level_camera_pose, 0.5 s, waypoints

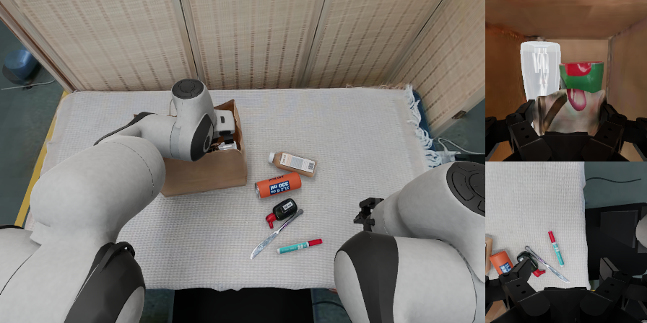R 241 591 94, 0 100 -1, -9 -1 -100, 85. L -104 798 409, 6 100 2, 14 1 -99, 76. Camera 908, -1 90 43, 100 1 0
R560648273500600499491499400085 L474699352506600502514501401076

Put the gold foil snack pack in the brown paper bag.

L474702353508600501514500401076
